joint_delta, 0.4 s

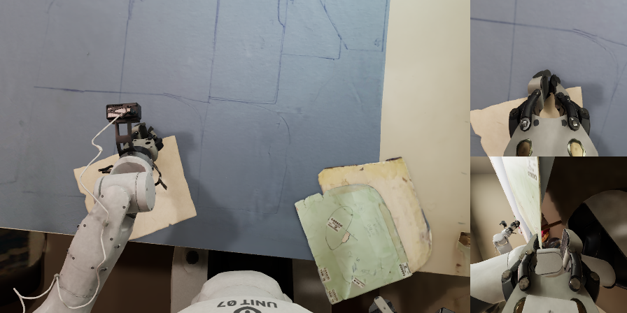R joints -155 -96 130 -98 13 -40 65, -22 -313 2, 74 42 -53, -47 -26 -85, 44. L joints 91 -64 -70 -112 71 31 -58, 391 255 14, 57 8 -82, 10 -99 -3, 0. Camera 300 -2 865, 4 4 -100, 0 -100 -4

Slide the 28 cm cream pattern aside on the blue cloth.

R500500500500500500500501 L533504505477506513495500
